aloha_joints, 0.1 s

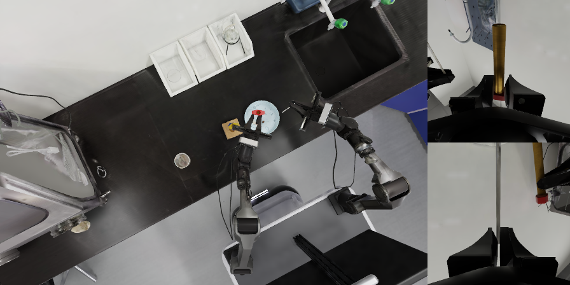R joints -2 106 -79 -68 -45 60, 529 -174 340, 78 63 1, -63 78 1, 2. L joints -27 134 -98 18 -53 -15, 560 -41 288, 70 -64 33, 67 74 3, 14. Camera 461 208 1237, 8 -4 -100, -45 -89 0
[-0.475, 2.340, -1.708, 0.315, -0.918, -0.263, 0.16, -0.040, 1.849, -1.375, -1.184, -0.789, 1.056, 0.02]

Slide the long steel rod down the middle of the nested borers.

[-0.472, 2.270, -1.555, 0.120, -0.906, -0.112, 0.00, -0.040, 1.849, -1.375, -1.184, -0.789, 1.056, 0.00]
